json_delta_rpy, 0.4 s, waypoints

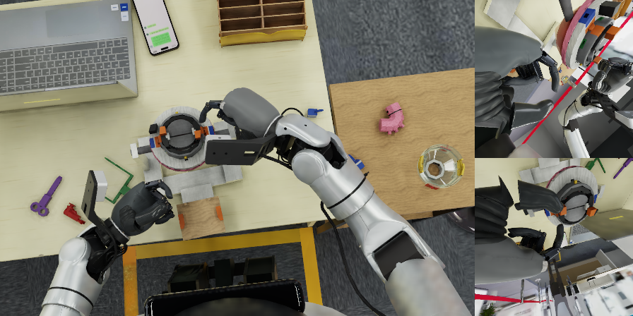R 403 -16 252, -1 80 -60, 99 8 10, 26, tips 68 94 117, 66 120 142, 46 91 76, 21 106 83, 1 113 79. L 283 72 217, -21 -84 50, -76 46 46, 17, tips 58 -112 94, 55 -131 122, 32 -104 59, 13 -114 66, -8 -116 61. Camera 140 -43 1233, 20 -2 -98, -12 -99 0

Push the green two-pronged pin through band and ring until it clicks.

{"right": {"position": {"x": -1.0, "y": -0.6, "z": -0.6}, "rotation": {"roll": 0.3, "pitch": -0.2, "yaw": 0.4}, "grip": 0.31, "thumb": {"thumb_x": -0.1, "thumb_y": 0.3, "thumb_z": -0.4}, "index": {"index_x": -0.1, "index_y": -0.3, "index_z": -0.1}, "middle": {"middle_x": 0.0, "middle_y": 0.1, "middle_z": -0.1}}, "left": {"position": {"x": -11.7, "y": -13.7, "z": -15.0}, "rotation": {"roll": 20.6, "pitch": -7.3, "yaw": -15.0}, "grip": 0.25, "thumb": {"thumb_x": 0.2, "thumb_y": 1.3, "thumb_z": 2.4}, "index": {"index_x": 0.3, "index_y": -1.3, "index_z": 0.6}}}
